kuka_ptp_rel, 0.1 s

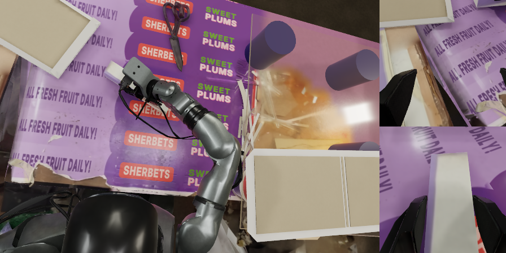R joints -100 -34 103 25 95 10 18, 377 45 42, 35 71 -61, 90 -44 1, 42. L joints 46 71 92 -5 -42 45 -84, 164 345 171, 70 -41 -59, -49 -87 2, 82. Camera 149 9 717, 16 -23 -96, 9 -97 25

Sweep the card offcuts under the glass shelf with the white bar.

R: PTP_REL {A1 1.26, A2 3.28, A3 0.23, A4 5.46, A5 -0.82, A6 -0.71, A7 3.32}
R: GRIP(0.0)
